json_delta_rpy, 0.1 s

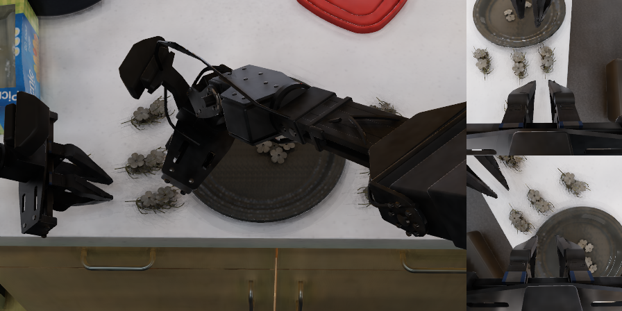R 430 92 68, 19 32 -93, 91 -40 5, 29. L 393 204 46, 11 -74 -67, -99 -14 -2, 20. Camera -1 -1 852, 48 5 -88, 3 -100 -4

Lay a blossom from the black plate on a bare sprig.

{"right": {"position": {"x": 2.6, "y": -4.6, "z": -0.9}, "rotation": {"roll": 0.2, "pitch": 0.6, "yaw": 1.9}, "grip": 0.43}, "left": {"position": {"x": 2.8, "y": 12.2, "z": 0.5}, "rotation": {"roll": 0.0, "pitch": 0.1, "yaw": 2.0}, "grip": 0.31}}
